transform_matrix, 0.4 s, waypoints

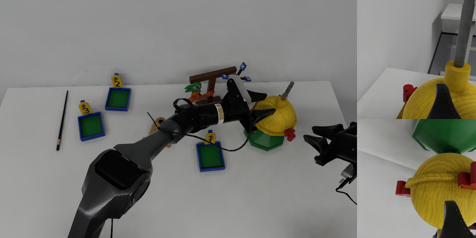R 332 -302 153, 67 41 -62, -59 80 -11, 29. L 413 -185 186, 21 -97 -9, -98 -21 0, 44. Camera 18 67 782, 52 -2 -86, -4 -100 0
right matrix: -0.453 -0.591 0.667 0.332 -0.443 0.799 0.407 -0.302 -0.773 -0.112 -0.624 0.153; gripper: 0.029
left matrix: 0.021 -0.977 0.212 0.413 -0.089 -0.213 -0.973 -0.185 0.996 0.001 -0.091 0.186; gripper: 0.044

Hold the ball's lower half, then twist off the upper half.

right matrix: -0.518 -0.598 0.611 0.314 -0.384 0.801 0.459 -0.294 -0.764 0.003 -0.645 0.134; gripper: 0.030
